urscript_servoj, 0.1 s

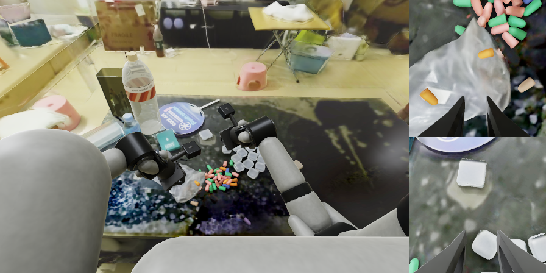R joints 0 4 -22 -110 -16 65 -24, 578 -16 71, 55 36 -75, 56 -83 1, 31. L joints -10 61 -36 -136 21 61 -20, 409 136 63, 23 -31 -92, -84 -53 -3, 21. Torso joints 281. Base. Camera 64 59 611, 70 0 -72, 0 -100 0
servoj([-0.0068, 0.0749, -0.3865, -1.9216, -0.2766, 1.1291, -0.4233]) # right
rq_move(168) # right
servoj([-0.1734, 1.0725, -0.6225, -2.3675, 0.3725, 1.0671, -0.3488]) # left
rq_move(194) # left
set_torso([0.281])
set_base([0.000, 0.000, 0.0000])

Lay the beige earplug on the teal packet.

servoj([0.0071, 0.1998, -0.3947, -2.0375, -0.2328, 1.1686, -0.4560]) # right
rq_move(165) # right
servoj([-0.2519, 1.0877, -0.7205, -2.3415, 0.3027, 1.0192, -0.4159]) # left
rq_move(192) # left
set_base([0.000, 0.000, -0.0003])
